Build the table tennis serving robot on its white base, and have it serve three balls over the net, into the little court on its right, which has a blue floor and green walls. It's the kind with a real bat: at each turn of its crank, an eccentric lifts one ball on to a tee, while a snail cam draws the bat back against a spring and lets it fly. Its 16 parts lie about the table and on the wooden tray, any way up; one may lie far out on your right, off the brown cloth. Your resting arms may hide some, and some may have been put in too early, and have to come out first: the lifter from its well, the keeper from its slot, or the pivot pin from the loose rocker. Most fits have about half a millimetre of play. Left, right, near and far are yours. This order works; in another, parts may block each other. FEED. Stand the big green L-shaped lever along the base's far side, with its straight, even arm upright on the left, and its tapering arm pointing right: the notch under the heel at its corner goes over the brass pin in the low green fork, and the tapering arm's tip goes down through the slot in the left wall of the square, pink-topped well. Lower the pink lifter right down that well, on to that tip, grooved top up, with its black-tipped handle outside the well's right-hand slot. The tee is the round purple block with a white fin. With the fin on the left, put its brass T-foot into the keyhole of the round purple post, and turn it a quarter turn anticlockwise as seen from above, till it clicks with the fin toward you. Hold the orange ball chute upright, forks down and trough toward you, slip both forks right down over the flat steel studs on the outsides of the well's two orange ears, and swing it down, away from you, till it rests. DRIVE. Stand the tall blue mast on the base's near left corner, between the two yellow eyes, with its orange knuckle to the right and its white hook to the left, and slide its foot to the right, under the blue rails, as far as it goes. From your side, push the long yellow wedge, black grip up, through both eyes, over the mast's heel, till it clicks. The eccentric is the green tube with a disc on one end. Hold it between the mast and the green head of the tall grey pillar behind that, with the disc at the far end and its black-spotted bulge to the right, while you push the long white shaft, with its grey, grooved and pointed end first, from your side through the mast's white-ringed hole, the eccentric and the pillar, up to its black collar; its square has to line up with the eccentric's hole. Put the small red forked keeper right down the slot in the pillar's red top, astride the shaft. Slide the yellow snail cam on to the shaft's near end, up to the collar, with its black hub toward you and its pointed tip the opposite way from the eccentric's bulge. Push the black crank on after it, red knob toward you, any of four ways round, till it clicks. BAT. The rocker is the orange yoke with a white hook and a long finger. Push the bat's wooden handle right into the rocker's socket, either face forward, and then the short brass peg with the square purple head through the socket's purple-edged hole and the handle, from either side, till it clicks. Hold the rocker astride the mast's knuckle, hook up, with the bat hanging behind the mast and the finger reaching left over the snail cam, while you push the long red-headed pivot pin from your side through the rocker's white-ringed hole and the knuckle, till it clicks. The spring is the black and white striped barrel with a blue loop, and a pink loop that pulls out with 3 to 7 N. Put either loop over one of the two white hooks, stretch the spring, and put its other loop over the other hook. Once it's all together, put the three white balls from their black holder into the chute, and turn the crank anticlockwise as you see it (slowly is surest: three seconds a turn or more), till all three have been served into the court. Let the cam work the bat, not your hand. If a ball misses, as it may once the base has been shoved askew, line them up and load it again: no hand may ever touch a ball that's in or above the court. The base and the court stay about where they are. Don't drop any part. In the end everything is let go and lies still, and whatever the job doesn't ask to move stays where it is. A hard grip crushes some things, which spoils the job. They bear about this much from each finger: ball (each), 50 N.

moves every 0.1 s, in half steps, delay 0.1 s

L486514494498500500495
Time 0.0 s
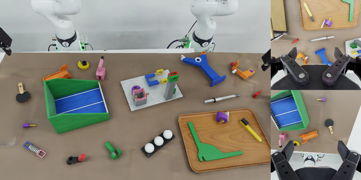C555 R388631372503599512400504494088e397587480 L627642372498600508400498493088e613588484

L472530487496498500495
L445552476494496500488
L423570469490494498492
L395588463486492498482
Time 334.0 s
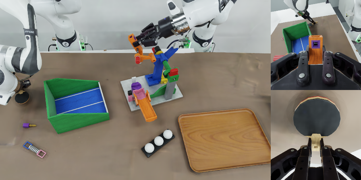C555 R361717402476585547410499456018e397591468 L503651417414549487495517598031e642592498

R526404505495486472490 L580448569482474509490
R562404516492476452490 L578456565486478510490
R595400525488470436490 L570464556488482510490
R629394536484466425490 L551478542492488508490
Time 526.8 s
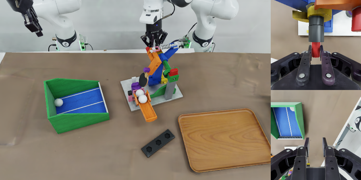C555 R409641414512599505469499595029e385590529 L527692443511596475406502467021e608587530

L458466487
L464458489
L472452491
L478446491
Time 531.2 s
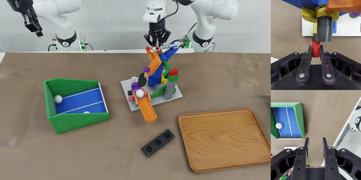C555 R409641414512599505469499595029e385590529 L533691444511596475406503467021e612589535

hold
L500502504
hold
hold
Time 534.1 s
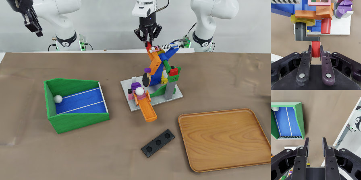C555 R409641414512599505469499595029e385590529 L521679441510597478406503467021e606587528

L567450518492500498490
L573464518494500498490
L579476521494498498490
L581490523494498496490
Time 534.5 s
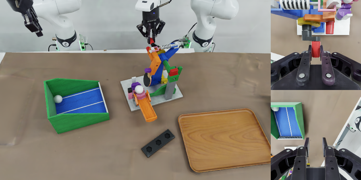C555 R409641414512599505469499595029e385590529 L524675442509597477405501468021e610588533

L585500523496498496490
L585514523498498494490
L585526523498498494490
L581540523500498494490
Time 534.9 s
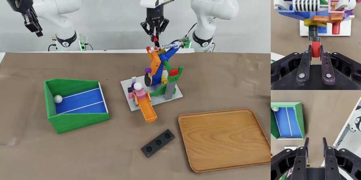C555 R409641414512599505469499595029e385590529 L528673444508596475405500468021e613590538

L577552521500498494490
L571564518502498494490
L562574516502498494490
L550582512504498494490
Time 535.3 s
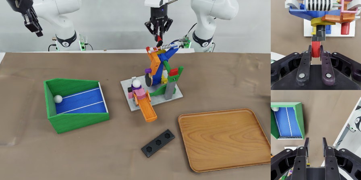C555 R409641414512599505469499595029e385590529 L534675445510596474406501466021e616591541

L534586507
L512576498
L492554494
L490528494
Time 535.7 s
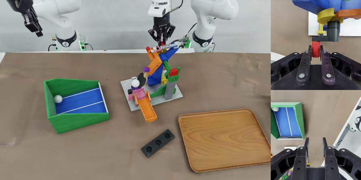C555 R409641414512599505469499595029e385590529 L537687446512597477406504467021e615591541

L490516492
L490510492
L490510492
L490508492
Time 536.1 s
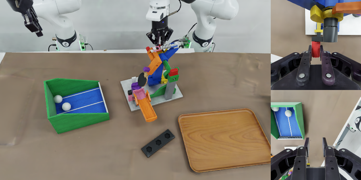C555 R409641414512599505469499595029e385590529 L535690446511597477406503467021e614590538

L488508492
L486508490
L488506490
L490504492
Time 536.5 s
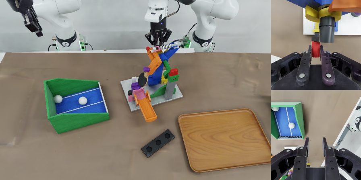C555 R409641414512599505469499595029e385590529 L533691445511597477406502466021e612589537

L494502492
L498500494
L500500494494500498490
L500500494494500498490
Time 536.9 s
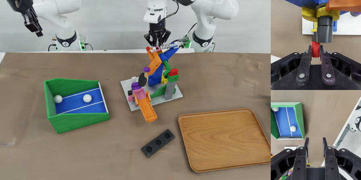C555 R409641414512599505469499595029e385590529 L533691445511597478406503466021e611589536

L500500494494500498490
L500500494
L500498496
L502498496
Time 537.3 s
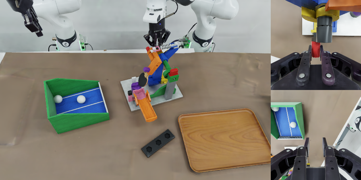C555 R409641414512599505469499595029e385590529 L533692445512596476406503466021e611589536

L502498496
L502496498
L502496498
L502496498
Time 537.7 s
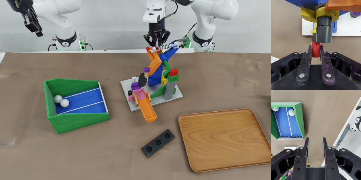C555 R409641414512599505469499595029e385590529 L533692445512596476406503466021e611589535

L502496498
L502498498
L502498498
hold
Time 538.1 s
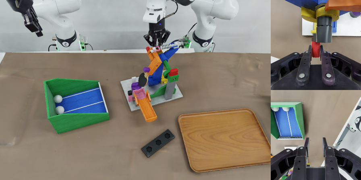C555 R409641414512599505469499595029e385590529 L533692445512596476406503466021e611589535

hold
hold
hold
hold
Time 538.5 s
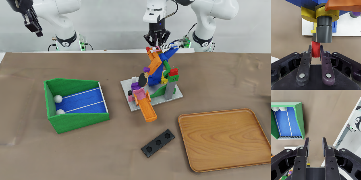C555 R409641414512599505469499595029e385590529 L533692445512596476406503466021e611589535

hold
hold
hold
hold
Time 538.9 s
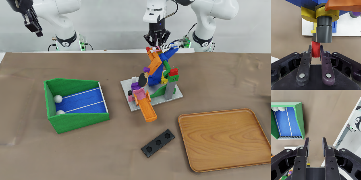C555 R409641414512599505469499595029e385590529 L533692445511596475406503466021e611589535

L502498502
L502500504502498500490
L502500504502498500523
L502500504502498500523
L502500504502498500523
L500500504502498500514
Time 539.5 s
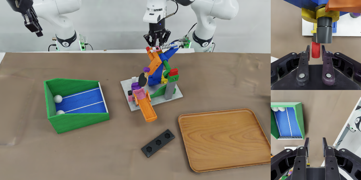C555 R409641414512599505469499595029e385590529 L533692444512596476406503466041e611589535

L500498504
L498498506
L498498506
L498498506
L498498506
L498498504
L498498504
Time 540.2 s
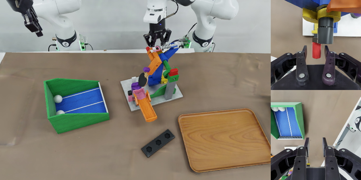C555 R409641414512599505469499595029e385590529 L533692445512596476406503465044e611589535

L496498504
L494480508
L492462512
L489434520
L489412526
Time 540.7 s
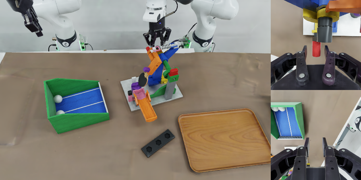C555 R409641414512599505469499595029e385590529 L532688446513596477406504465044e612589536

L511398530
L535392533
L573402532
L601416531
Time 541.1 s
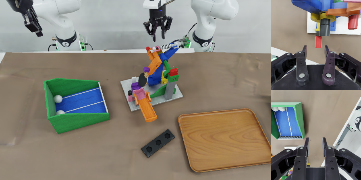C555 R409641414512599505469499595029e385590529 L535673450514596477407505463044e618593542

L611434528500506504500
L609450528500506504500
L595466523498506504500
L581474521498506504500
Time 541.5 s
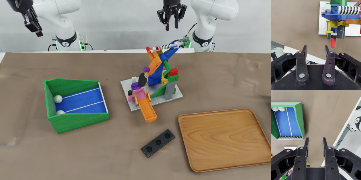C555 R409641414512599505469499595029e385590529 L551662454514596478407505463044e628600552

L554488512498506502500
L532498503498506502500
L516506499498506500500
L508510496
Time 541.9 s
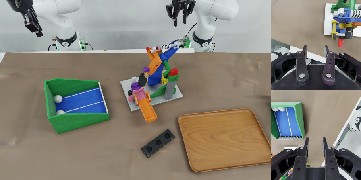C555 R409641414512599505469499595029e385590529 L557659456512596477407503463044e632605557

L506510494
L506508494
L504506494
L502502494
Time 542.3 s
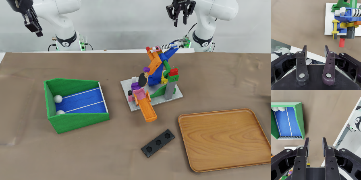C555 R409641414512599505469499595029e385590529 L557660456513597477407504465044e633605557

L502500494
L502498496
L502498496
L502498498
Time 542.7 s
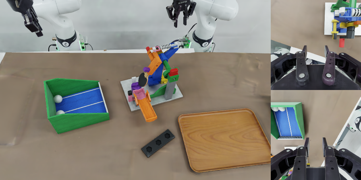C555 R409641414512599505469499595029e385590529 L557661456512597477406503466044e633605557

L504498498
hold
hold
hold
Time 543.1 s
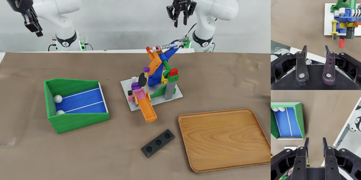C555 R409641414512599505469499595029e385590529 L557660455512596476406503466044e633605558

hold
hold
hold
hold
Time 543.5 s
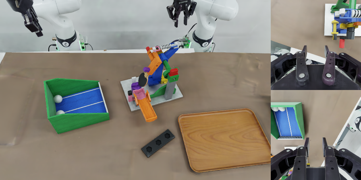C555 R409641414512599505469499595029e385590529 L558660455512596476406503466044e633605558

hold
hold
hold
hold
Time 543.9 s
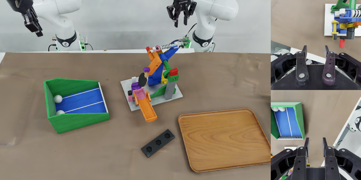C555 R409641414512599505469499595029e385590529 L558660455512596476406503466044e633605558

hold
hold
hold
hold
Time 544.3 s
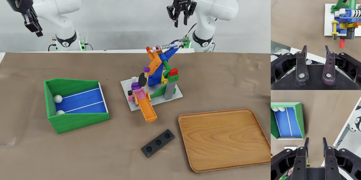C555 R409641414512599505469499595029e385590529 L558660455512596476406503466044e633605558

done
